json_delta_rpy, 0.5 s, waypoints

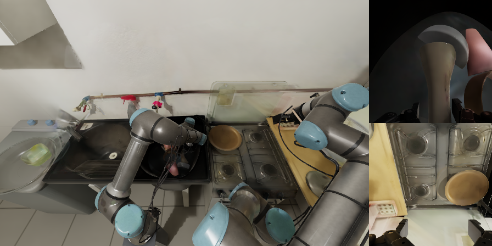R 369 -372 441, 49 -3 -87, 2 100 -2, 87. L 521 126 -136, -42 22 -88, -31 88 37, 51. Camera -106 58 970, 66 4 -75, 3 -100 -2

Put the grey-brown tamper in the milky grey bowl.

{"left": {"position": {"x": -3.2, "y": 0.6, "z": -4.3}, "rotation": {"roll": 0.0, "pitch": 0.0, "yaw": -0.1}, "grip": 0.12}}
